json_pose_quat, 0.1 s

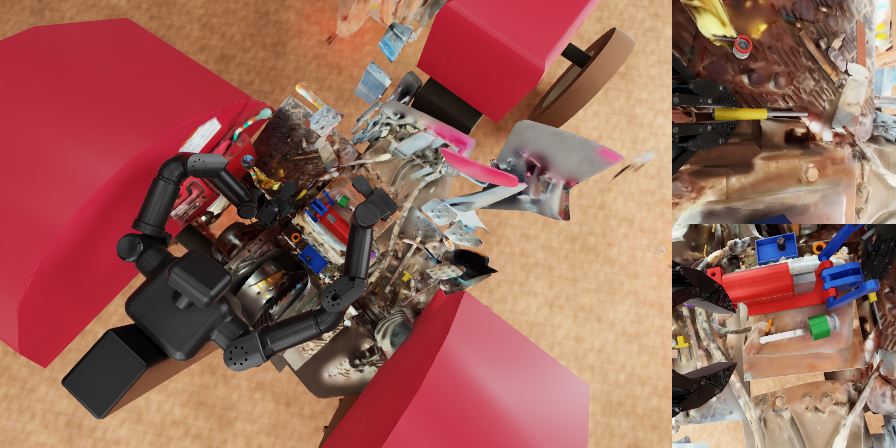R 588 -246 241, -7 -1 -100, 98 -18 -6, 65. L 475 73 34, 50 0 -86, 1 -100 1, 16. Camera 324 -289 1586, 12 10 -99, 66 -76 0
{"right": {"position": [0.588, -0.246, 0.241], "rotation": [0.018, -0.769, -0.638, 0.028], "gripper": 0.065}, "left": {"position": [0.475, 0.073, 0.034], "rotation": [0.004, 0.965, 0.005, 0.261], "gripper": 0.016}}

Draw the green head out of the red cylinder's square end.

{"right": {"gripper": 0.066}, "left": {"position": [0.474, 0.075, 0.031], "rotation": [0.000, 0.965, 0.003, 0.260], "gripper": 0.000}}
